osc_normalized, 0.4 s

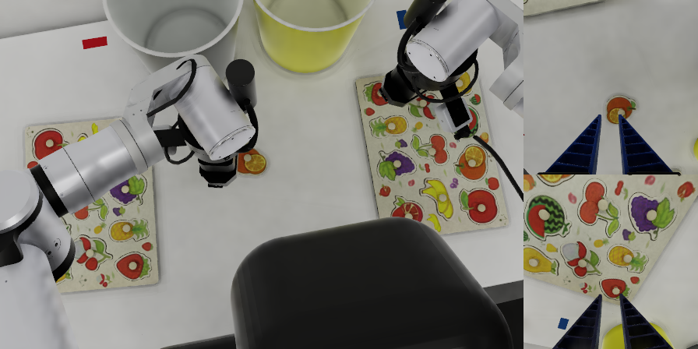R 416 -270 70, 0 0 -100, -36 93 0, 25. L 360 38 68, 0 1 -100, 97 -25 -1, 24. Camera 104 31 1112, 21 -4 -98, -20 -98 0

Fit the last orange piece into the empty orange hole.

[-0.053, -0.041, 0.070, 0.000, 0.000, 0.000, 0.51, 0.031, -0.129, -0.074, -0.002, 0.004, 0.260, 0.52]
